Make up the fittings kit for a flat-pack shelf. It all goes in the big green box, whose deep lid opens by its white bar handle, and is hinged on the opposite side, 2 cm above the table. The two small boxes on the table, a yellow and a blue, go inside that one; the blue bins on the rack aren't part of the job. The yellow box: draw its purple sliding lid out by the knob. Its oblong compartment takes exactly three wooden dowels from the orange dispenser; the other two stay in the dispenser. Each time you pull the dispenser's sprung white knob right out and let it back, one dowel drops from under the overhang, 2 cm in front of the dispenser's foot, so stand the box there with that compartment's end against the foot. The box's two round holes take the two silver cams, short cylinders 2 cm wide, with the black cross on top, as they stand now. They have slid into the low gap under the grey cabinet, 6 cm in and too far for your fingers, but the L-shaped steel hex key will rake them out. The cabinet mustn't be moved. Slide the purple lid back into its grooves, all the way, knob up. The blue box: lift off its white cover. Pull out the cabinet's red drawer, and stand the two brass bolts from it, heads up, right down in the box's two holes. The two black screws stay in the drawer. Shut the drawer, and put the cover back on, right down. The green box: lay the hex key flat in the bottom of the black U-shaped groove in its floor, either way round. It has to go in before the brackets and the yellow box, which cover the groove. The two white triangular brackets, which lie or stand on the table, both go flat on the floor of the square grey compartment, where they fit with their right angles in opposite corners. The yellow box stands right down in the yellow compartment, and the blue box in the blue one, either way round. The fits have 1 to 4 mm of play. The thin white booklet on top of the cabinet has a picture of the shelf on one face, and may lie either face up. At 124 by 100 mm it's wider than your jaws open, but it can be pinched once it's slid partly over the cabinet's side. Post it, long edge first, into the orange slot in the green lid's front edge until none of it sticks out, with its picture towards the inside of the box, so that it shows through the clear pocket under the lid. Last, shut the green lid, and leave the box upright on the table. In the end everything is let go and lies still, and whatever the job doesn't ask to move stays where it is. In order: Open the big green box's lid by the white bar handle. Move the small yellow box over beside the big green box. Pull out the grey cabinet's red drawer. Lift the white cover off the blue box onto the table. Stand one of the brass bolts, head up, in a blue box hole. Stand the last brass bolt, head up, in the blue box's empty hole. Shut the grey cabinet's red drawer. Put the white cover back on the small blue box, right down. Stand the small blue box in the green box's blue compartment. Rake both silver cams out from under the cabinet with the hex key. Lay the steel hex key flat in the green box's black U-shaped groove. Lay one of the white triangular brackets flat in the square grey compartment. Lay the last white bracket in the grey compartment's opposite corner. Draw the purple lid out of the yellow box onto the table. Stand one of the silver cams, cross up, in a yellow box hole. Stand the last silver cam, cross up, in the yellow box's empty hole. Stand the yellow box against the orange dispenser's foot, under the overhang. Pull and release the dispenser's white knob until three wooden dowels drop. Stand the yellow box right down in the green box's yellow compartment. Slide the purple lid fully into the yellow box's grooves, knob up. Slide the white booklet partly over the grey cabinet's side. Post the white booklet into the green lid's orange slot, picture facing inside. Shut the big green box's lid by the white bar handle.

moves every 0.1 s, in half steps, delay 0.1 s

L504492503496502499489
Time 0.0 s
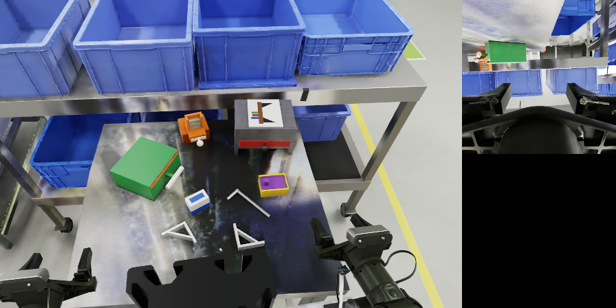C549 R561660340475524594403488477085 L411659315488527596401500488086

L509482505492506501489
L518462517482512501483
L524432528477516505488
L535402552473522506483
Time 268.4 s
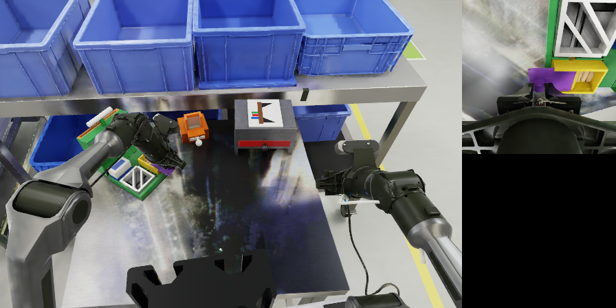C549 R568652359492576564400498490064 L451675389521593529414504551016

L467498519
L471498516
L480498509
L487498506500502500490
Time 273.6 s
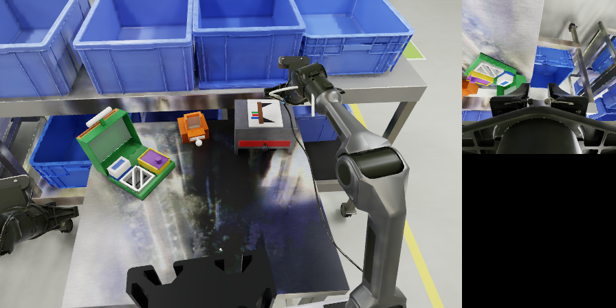C549 R545649430495576565400497495000 L400651331485577563404503473028

hold
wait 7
R498508500
R500518500
R500526500
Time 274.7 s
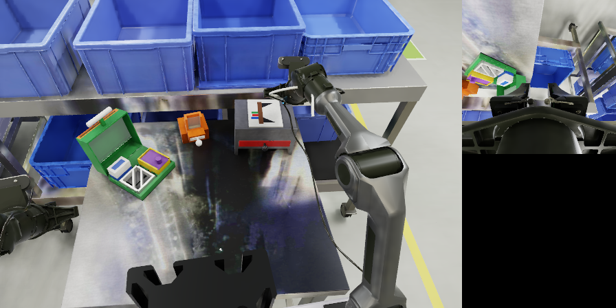C549 R545650430495576565400497495000 L400651331485577563404503473028

R504532501
R504532501
R504530501
R506530503
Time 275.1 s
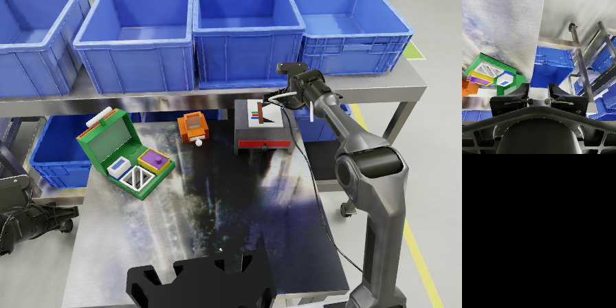C549 R544654429494577564400497494000 L400651331485577563404503473028

R506528503
R506526503
R506528503
R506520503
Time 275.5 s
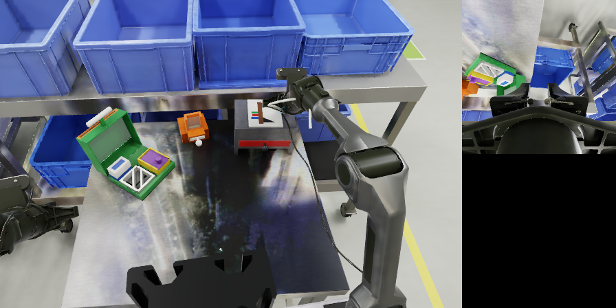C549 R544658430494576564400497495000 L400651331485577563404503473028

R506514501
R506508501
R506506501
R506506501
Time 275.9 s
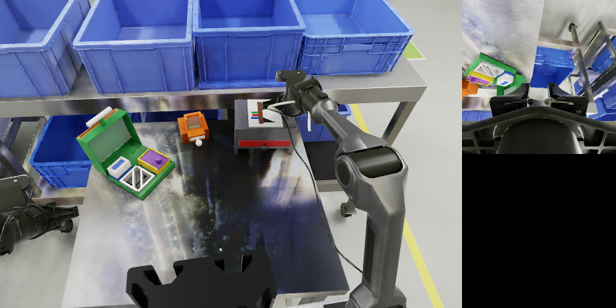C549 R544660430494577564400497495000 L400651331485577563404503473028

R506506501
R506504501
R506502501
R506500501
